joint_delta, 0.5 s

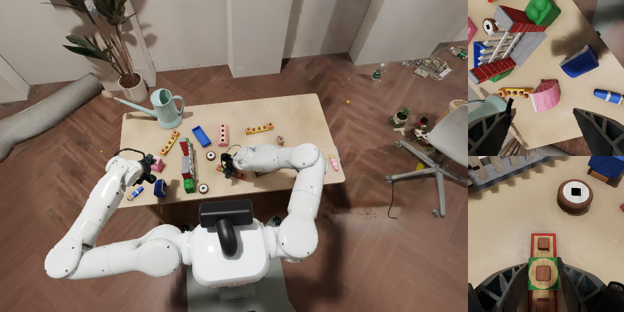R joints -1 -66 -39 -85 89 20 2, 456 5 32, 22 44 -87, 90 -44 0, 30. L joints -41 8 41 -122 17 -9 -68, 387 344 230, 43 -5 -90, -72 59 -37, 65. Camera -138 -21 1304, 46 -1 -89, -6 -100 -2

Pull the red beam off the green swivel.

R548534497431476495487470 L500500500500500500500499
